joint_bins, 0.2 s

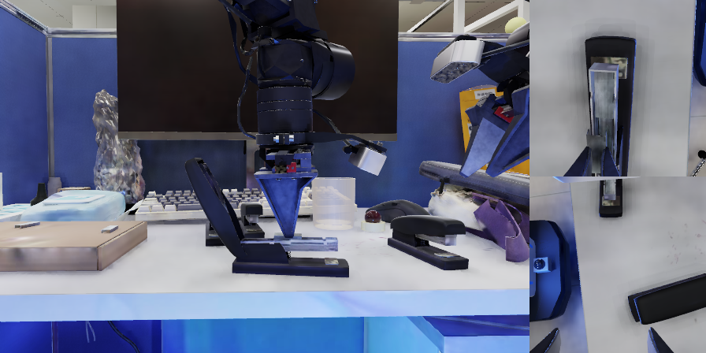R joints -5 99 76 -65 -36 -88, 326 -226 114, 4 57 -82, 99 -10 -2, 55. L joints -45 135 121 -70 -4 51, 348 -27 49, 8 -4 -100, -99 11 -9, 9. Camera -32 -5 117, 100 1 -4, 1 -100 0

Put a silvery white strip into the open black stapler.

128 128 128 128 128 128 163 128 126 123 130 128 128 0
